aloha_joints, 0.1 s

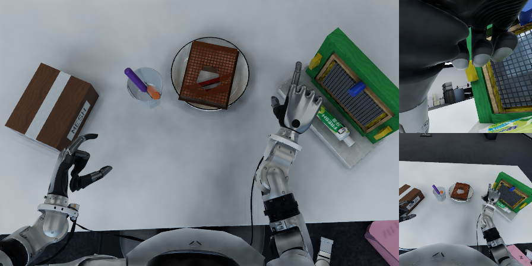R joints -9 -14 18 5 -62 39 -17, 396 -184 91, 80 13 -59, -58 42 -70, 77, tips -4 -47 140, -5 -144 133, 13 -74 87, 27 -78 83, 40 -81 75. L joints 22 91 -46 -19 -32 -38 44, 224 196 125, 45 -85 -26, 89 44 11, 58, tips -9 60 136, -10 133 133, 5 79 82, 19 82 79, 34 82 75. Camera 61 -6 947, 25 1 -97, 4 -100 0
[0.389, 1.591, -0.799, -0.326, -0.559, -0.664, 0.764, 0.68, -0.009, 0.060, 0.136, -0.010, 0.133, 0.133, 0.005, 0.079, 0.082, 0.019, 0.082, 0.079, 0.034, 0.082, 0.075, -0.159, -0.242, 0.322, 0.093, -1.085, 0.687, -0.289, 0.92, -0.004, -0.047, 0.140, -0.005, -0.144, 0.133, 0.013, -0.074, 0.087, 0.027, -0.078, 0.083, 0.040, -0.081, 0.075]

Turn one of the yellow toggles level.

[0.389, 1.591, -0.799, -0.326, -0.559, -0.664, 0.764, 0.70, -0.009, 0.061, 0.136, -0.010, 0.133, 0.133, 0.005, 0.079, 0.082, 0.019, 0.082, 0.079, 0.034, 0.082, 0.075, -0.269, -0.131, 0.278, 0.250, -1.033, 0.754, -0.328, 1.00, -0.004, -0.045, 0.140, -0.006, -0.146, 0.132, 0.013, -0.074, 0.087, 0.027, -0.078, 0.083, 0.040, -0.081, 0.075]
